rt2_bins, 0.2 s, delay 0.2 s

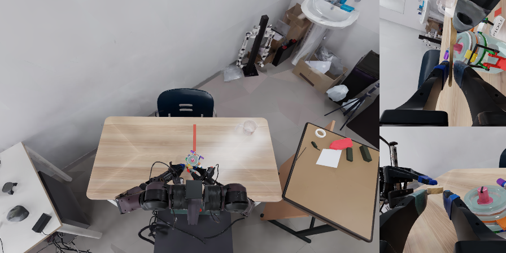R 230 20 155, 56 80 20, 80 -47 -36, 20. L 247 63 150, 63 -75 -22, -42 -9 -90, 6. Camera -195 22 1337, 51 1 -86, 2 -100 0

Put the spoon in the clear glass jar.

0 128 129 128 128 128 128 255 125 131 129 128 128 128 202
